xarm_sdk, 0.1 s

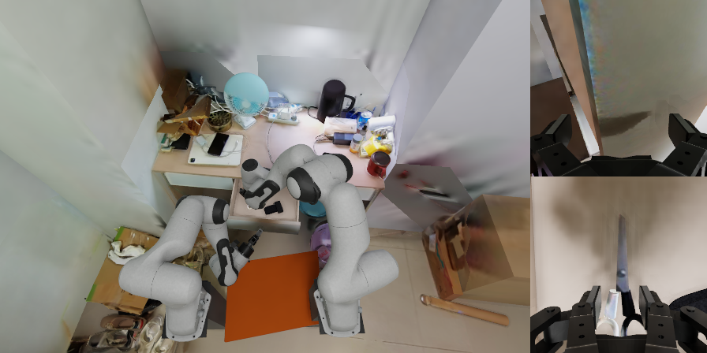R 493 44 -55, 5 2 -100, -7 -100 -2, 33. L 343 4 -129, 67 -64 37, -44 6 90, 85. Camera -191 -37 1215, 54 1 -84, -2 -100 -2
right.set_servo_cartesian([493.5, 44.0, -55.0, -178.7, -2.7, -4.3])
right.set_gripper_position(331)
left.set_servo_cartesian([343.5, 3.8, -128.8, 67.4, -14.1, 52.3])
left.set_gripper_position(850)

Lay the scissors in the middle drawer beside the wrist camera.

right.set_servo_cartesian([494.2, 44.6, -87.4, -179.4, -3.8, -3.7])
right.set_gripper_position(2)
left.set_servo_cartesian([343.5, 4.1, -128.6, 67.4, -14.1, 52.3])
